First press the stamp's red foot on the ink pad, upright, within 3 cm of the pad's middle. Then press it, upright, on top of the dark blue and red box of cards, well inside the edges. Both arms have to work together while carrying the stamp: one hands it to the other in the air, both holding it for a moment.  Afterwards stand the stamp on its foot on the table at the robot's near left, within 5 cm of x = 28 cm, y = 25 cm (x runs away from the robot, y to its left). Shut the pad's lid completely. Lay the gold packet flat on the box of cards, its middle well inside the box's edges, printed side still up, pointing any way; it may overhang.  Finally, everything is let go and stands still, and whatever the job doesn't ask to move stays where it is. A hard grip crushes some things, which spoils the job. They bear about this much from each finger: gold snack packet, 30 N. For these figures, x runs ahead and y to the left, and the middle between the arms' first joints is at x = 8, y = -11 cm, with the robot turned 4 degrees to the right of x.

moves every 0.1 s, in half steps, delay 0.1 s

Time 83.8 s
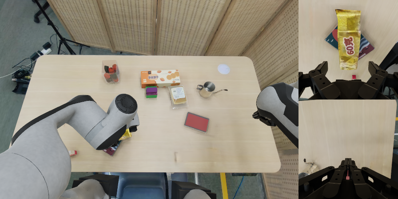C568 R614665300500600499491499400002e563550205 L453690286465593491525500403085e436550213

L497496495
L497498495
L497498495
L498498496
L498498496
L498498496
L498498496
L498498496
L498498496
L497498499
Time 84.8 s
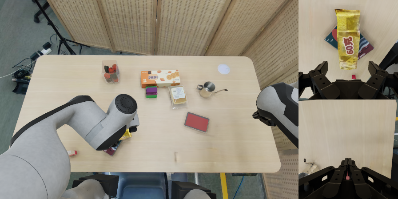C568 R614665300500600499491499400002e563550205 L453690285465593491525500403085e435550213

hold
hold
hold
hold
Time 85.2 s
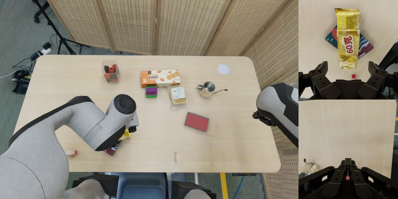C568 R614665300500600499491499400002e563550205 L453689285466594491525500403085e435550212

hold
hold
hold
hold
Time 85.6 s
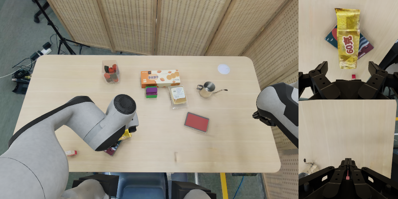C568 R614665300500600499491499400002e563550205 L453689285466594491525500403085e435550212

hold
hold
hold
hold
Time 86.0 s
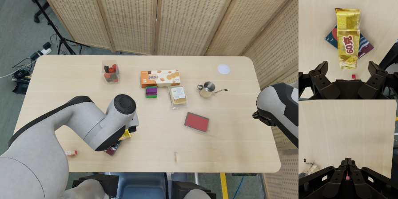C568 R614665300500600499491499400002e563550205 L453689285466594491525500403085e435550212

hold
hold
hold
